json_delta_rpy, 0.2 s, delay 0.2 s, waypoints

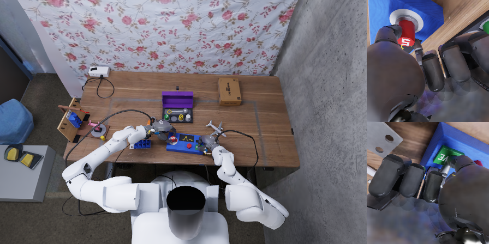R 386 -102 52, -7 30 -95, -95 27 16, 0, tips -48 -160 222, -51 -164 224, -21 -142 134, -1 -145 130, 17 -145 120. L 432 58 70, -12 -23 -96, 88 -48 1, 26, tips -75 150 215, -76 188 216, -35 150 115, -16 152 116, 7 158 113. Camera -142 16 1306, 49 -2 -87, 0 -100 2

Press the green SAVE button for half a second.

{"right": {"position": {"x": -0.1, "y": 30.0, "z": 20.0}, "rotation": {"roll": -0.3, "pitch": 0.1, "yaw": -0.2}, "thumb": {"thumb_x": -0.3, "thumb_y": 0.5, "thumb_z": 0.3}, "index": {"index_x": 0.1, "index_y": 0.3, "index_z": -0.2}, "middle": {"middle_x": 0.0, "middle_y": 0.0, "middle_z": -0.1}}, "left": {"position": {"x": -0.2, "y": 0.2, "z": -3.9}, "rotation": {"roll": 0.6, "pitch": -0.3, "yaw": 0.1}, "grip": 0.00, "thumb": {"thumb_x": 0.0, "thumb_y": -0.1, "thumb_z": 0.0}, "little": {"little_x": 0.0, "little_y": 0.1, "little_z": -0.1}}}
